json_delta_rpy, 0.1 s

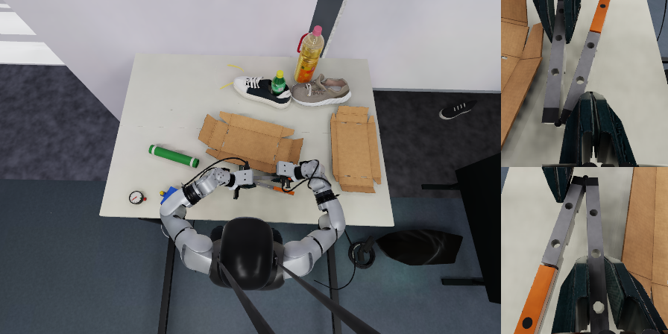R 295 -85 69, -4 76 -64, 100 4 -1, 13. L 259 -9 72, 3 -78 -63, -100 -4 0, 0. Camera 14 4 1000, 33 0 -95, 6 -100 2

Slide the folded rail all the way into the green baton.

{"right": {"position": {"x": -4.8, "y": 0.2, "z": -8.9}, "rotation": {"roll": -0.1, "pitch": -0.2, "yaw": 0.7}, "grip": 0.00}, "left": {"position": {"x": 2.2, "y": 10.9, "z": 5.1}, "rotation": {"roll": 1.1, "pitch": -0.7, "yaw": -0.3}, "grip": 0.16}}
